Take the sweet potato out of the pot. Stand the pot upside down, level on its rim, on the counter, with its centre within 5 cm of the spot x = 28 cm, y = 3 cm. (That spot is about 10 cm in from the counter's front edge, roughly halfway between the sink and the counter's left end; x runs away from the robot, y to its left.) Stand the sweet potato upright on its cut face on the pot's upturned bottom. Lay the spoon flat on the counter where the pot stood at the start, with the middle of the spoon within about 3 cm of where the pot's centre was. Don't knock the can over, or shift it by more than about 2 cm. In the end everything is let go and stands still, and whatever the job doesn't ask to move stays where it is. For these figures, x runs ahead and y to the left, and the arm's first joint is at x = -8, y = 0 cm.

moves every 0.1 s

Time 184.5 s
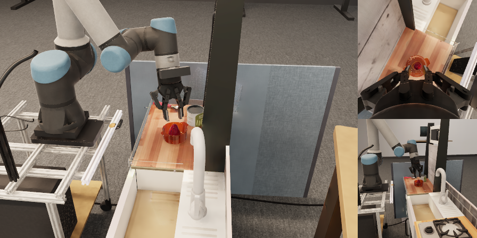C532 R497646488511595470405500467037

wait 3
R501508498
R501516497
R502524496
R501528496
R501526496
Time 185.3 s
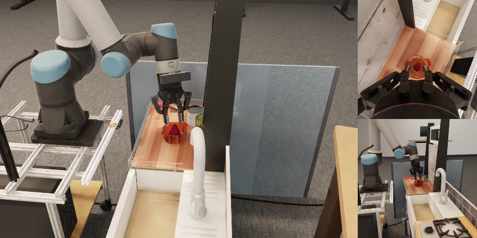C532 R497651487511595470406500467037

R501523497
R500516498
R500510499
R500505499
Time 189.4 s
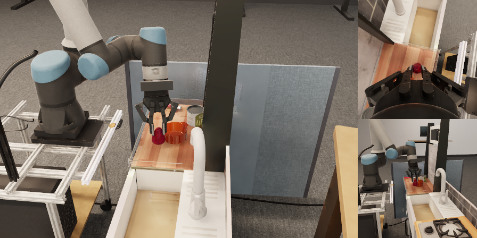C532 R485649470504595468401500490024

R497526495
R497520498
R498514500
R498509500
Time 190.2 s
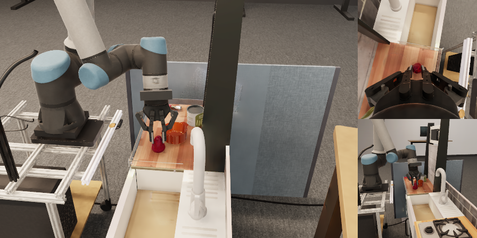C532 R485655468503595468400500492024

R498501501
hold
hold
hold
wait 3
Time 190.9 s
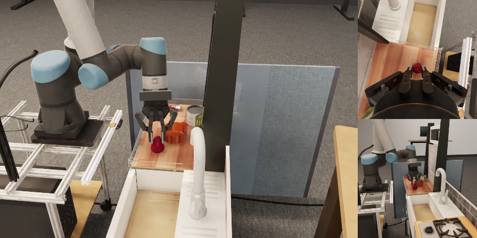C532 R484655469503595468400500492024

R501500500500499500514
R501500500500499500513
R501500500500499500513
R501500500500500500513
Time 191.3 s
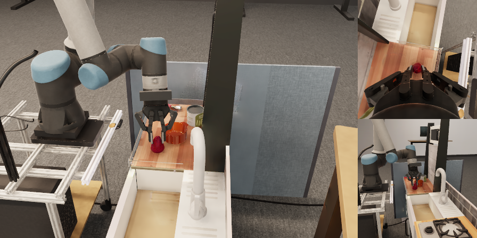C532 R484655469503595468400500491031

R500495500500500500512
R500491501
R500482502
R500475504
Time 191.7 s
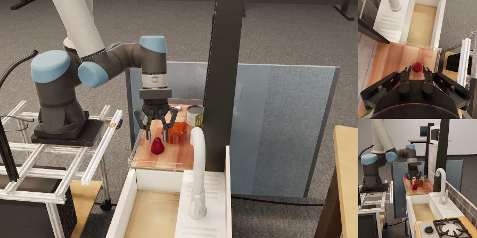C532 R484653469503595468400500491037

R503471516494503500500
R506469528488506500500
R510476544480509499500
R513483555474512499500
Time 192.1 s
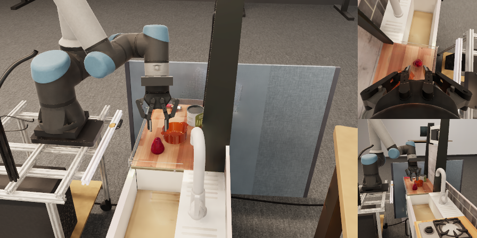C532 R485647475501592460400499495037

R513492555473512499500
R513500553474511499500
R510507537481508499500
R507513523487505499500
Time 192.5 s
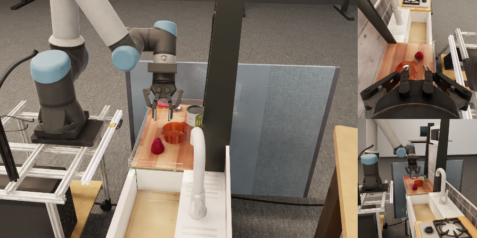C532 R488646487496582443400499505037

R504512512492503499500
R502509505496502499500
R501505502
R501502500
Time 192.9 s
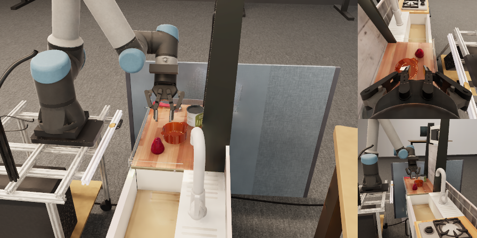C532 R489649489496579439400500507037

hold
hold
hold
R500508497
R499515494
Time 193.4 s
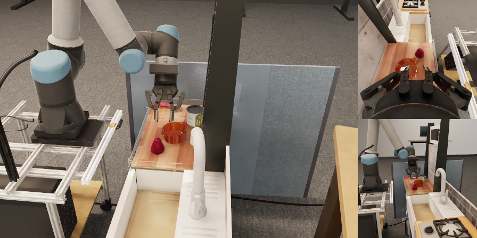C532 R489649489496579439400501507037

R498522493
R498526492
R497524492
R497521493
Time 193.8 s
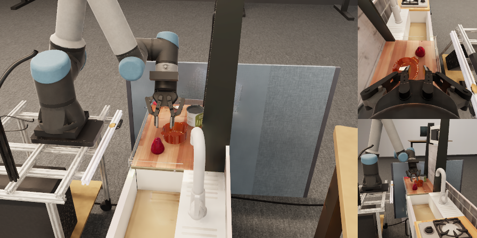C532 R489654488496579439400501507037

R497514495
R498509497
R498505498
R498503499
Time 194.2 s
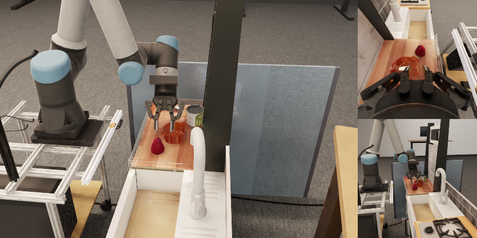C532 R489657487496579439400501507037

R498502499
R498501499
R498501499
hold
hold
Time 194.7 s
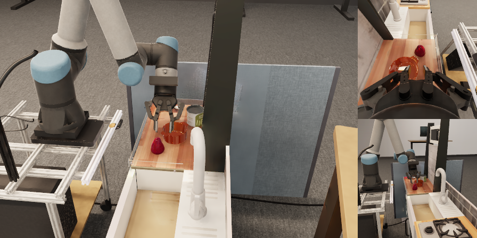C532 R488658486496579439400500507037

hold
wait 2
R500500501500500500463
R500499501500500500463
R500499501500500500463
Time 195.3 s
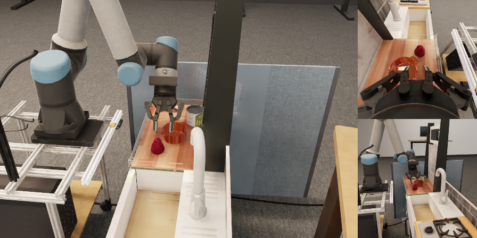C532 R488658486496579439400500507031

hold
R501498500500499500474
R501498500500499500488
R500493501500499500494
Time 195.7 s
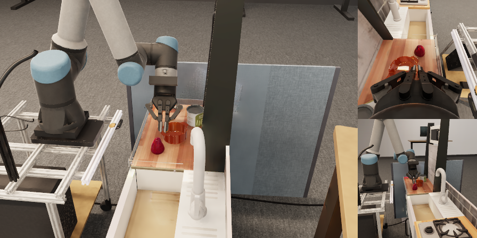C532 R488657486496579439400500507006

R498490501500500500494
R495481503500500500494
R493474504
R492472504
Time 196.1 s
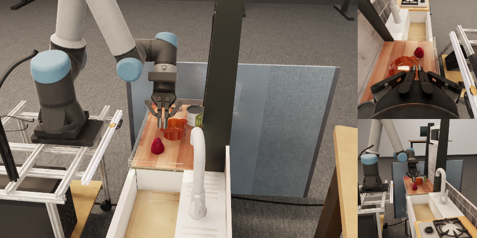C532 R487653487496579439400500507006

R492473504
R494481503
R496488502
R498493501
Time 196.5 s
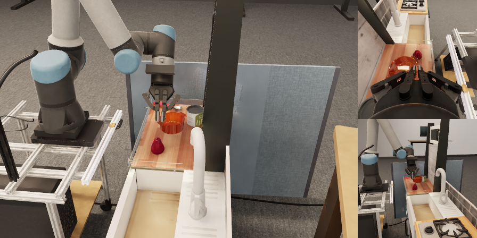C532 R486648488496579439400500507006

R499497501
hold
hold
hold
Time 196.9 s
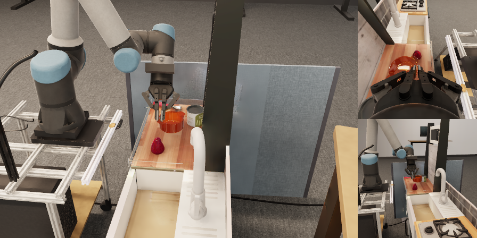C532 R486647488496579439400500507006

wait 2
R500500500505501501494
R499500500509502501494
R497500500518504503494
R496500501525506504494
R495499501535508505494
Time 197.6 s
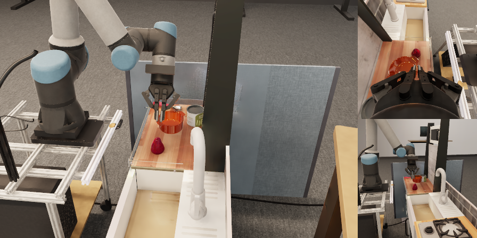C532 R485648488492586450401497510006

R494498502543509506494
R493497502549510506494
R493496503552511506494
R493495503554512506494
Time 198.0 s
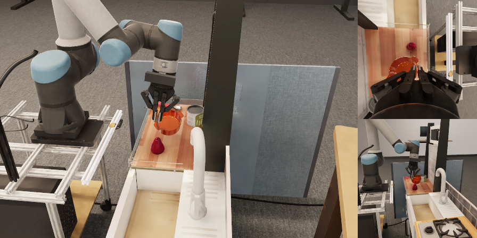C532 R483648489483598486402485514006

R493494503554512506494
R493493503555513506494
R494492502555513506494
R494494502553512506494
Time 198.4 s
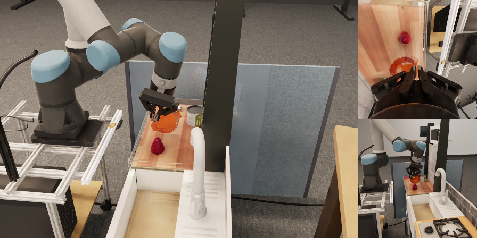C532 R481647490478592533405472514006

R495495501550512506494
R496498501544510505494
R496502500538509505494
R497508500527507503494
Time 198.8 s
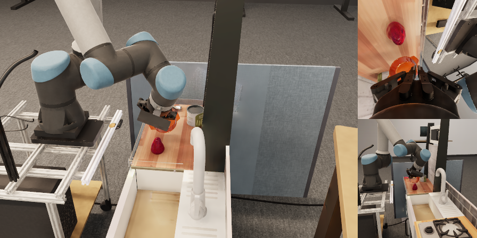C532 R480646490478572566408463510006

R498514499518505502494
R499515499511503501494
R499515500506502501494
R499511500503501500494
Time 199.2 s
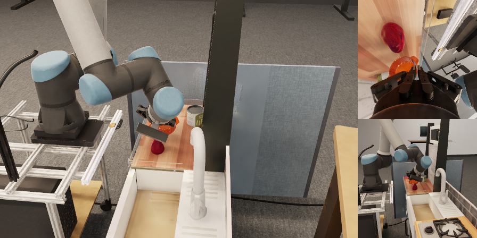C532 R480649490480563575408461508006

R500508500
R499505500
R499503500
R499502500
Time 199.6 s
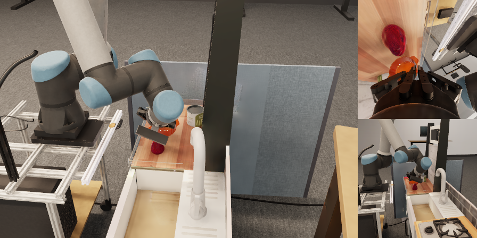C532 R480651490480563575408461508006

hold
hold
hold
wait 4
R500500500500500500540
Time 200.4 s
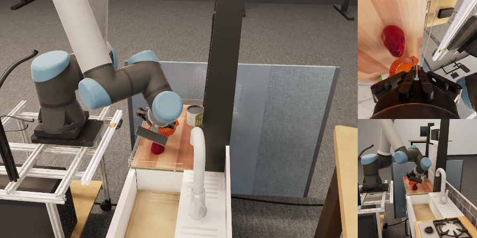C532 R480651490480563575408461508006

R500499500500500500540
R500499500500500500540
R500499500500500500540
R500499500500500500540
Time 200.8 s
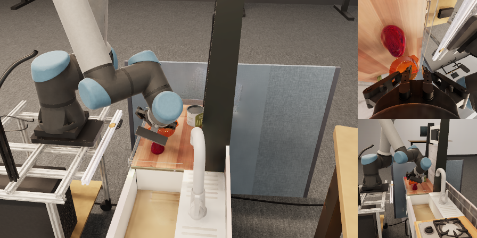C532 R480651490480563575408461508037

R500499500500500500540
R501497495500500500540
R501496490500500500539
R503491482497499500533
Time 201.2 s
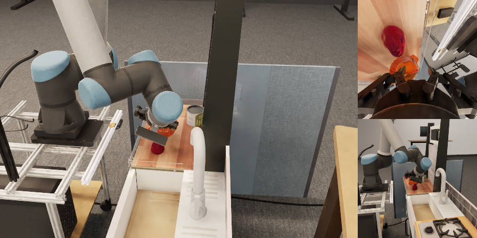C532 R480650489480562575408461508072

R504486475494498500519
R505481480484496498505
R506476486474494497500
R507472496463492496500
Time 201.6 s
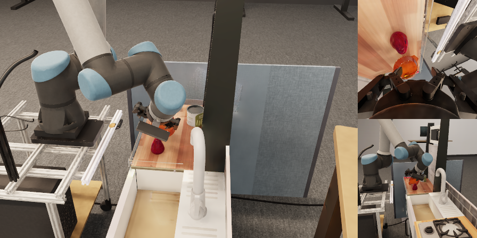C532 R481646485479571567408463510085

R508469505455490495500
R509469512450489494500
R509470516447488494500
R510475518446488493500
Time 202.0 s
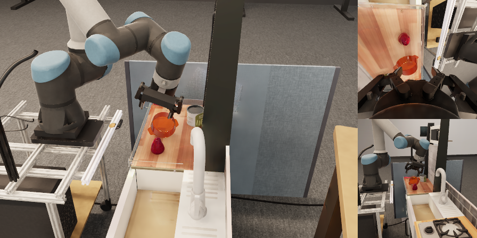C532 R482639487477592532405471514085

R510480519445487493500
R510488520445487492500
R511495520445487492500
R511504521445487492500
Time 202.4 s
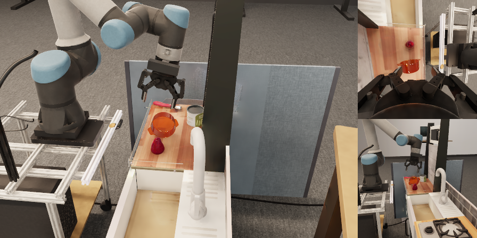C532 R484636491480597486403482514085

R511510521445487492500
R511515521446487492500
R511518520448487492500
R510520517454488493500
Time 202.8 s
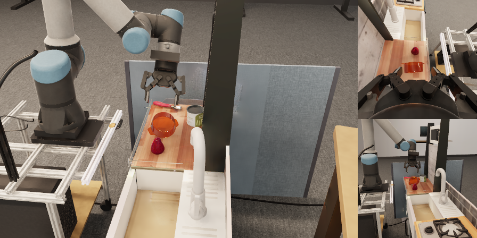C532 R487640496488581443401493510085

R508521514459489493500
R506522506471492495500
R505522500480494496500
R503517497489497498500
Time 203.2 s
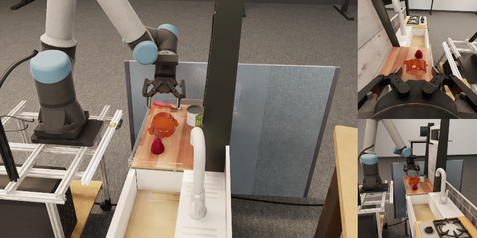C532 R488645498496563422400499504085

R502512497494498499500
R501507498
R500504499
R500502500
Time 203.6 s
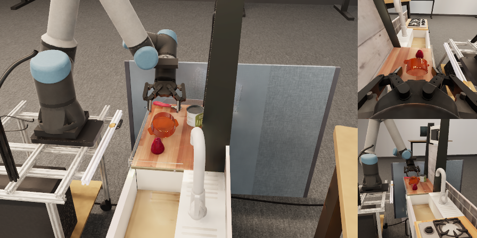C532 R489647497497560420400500503085

hold
hold
hold
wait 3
R500508495
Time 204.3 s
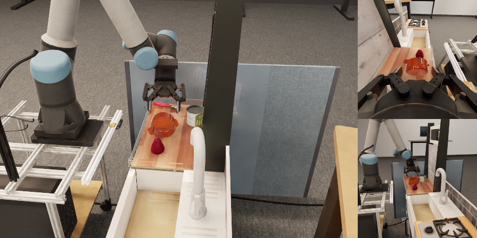C532 R489647497498560420400500502085

R500515490
R500522486500499500500
R500525484
R499523485
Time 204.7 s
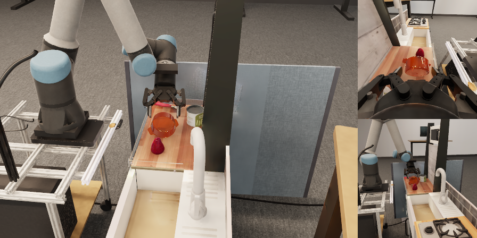C532 R489652494498560420400500502085

R499520487
R499514491
R500509494
R500505496
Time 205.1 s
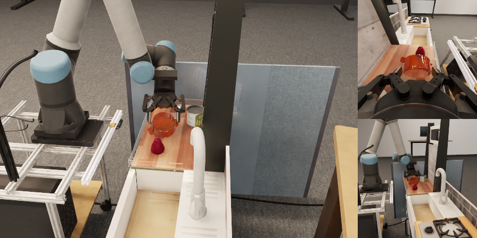C532 R488656492499560420400500501085

R500502497
R500501498
hold
hold
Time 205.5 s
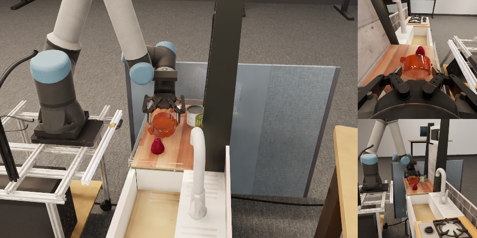C532 R488656492499560420400500501085

hold
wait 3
R500499500500499500460
R500499500500499500460
R500498500500500500460
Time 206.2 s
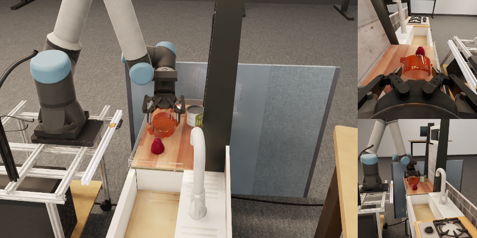C532 R488656492499560420400500501085

R500498501
R500493501500500499460
R500488501501500499460
R501483501501500499460
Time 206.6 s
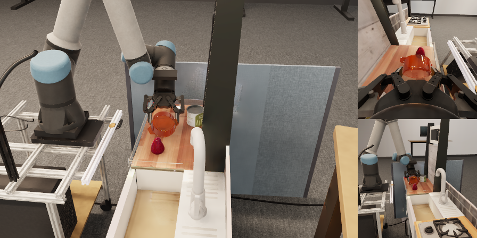C532 R488655491499560420400500501077

R501479501
R500483500
R500488500
R500493500
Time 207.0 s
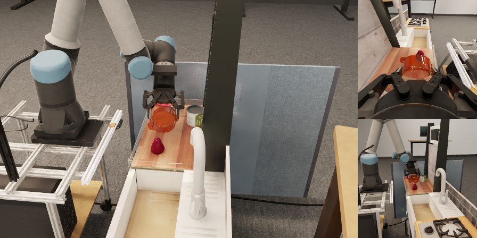C532 R488651492499560420400500501077

R501496500
R501498501
hold
hold
